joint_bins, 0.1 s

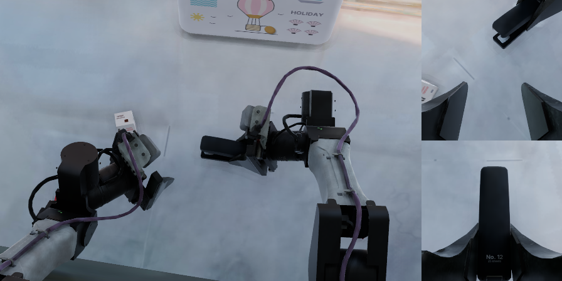R joints 6 135 99 -34 -68 -70, 465 -29 54, 2 93 -36, 100 -1 2, 33. L joints -4 91 37 28 35 19, 395 113 100, 70 -62 -36, -68 -73 -5, 70. Camera 47 -45 1033, 41 7 -91, 16 -99 0

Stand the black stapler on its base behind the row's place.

128 129 129 127 128 127 0 128 129 128 128 127 128 205
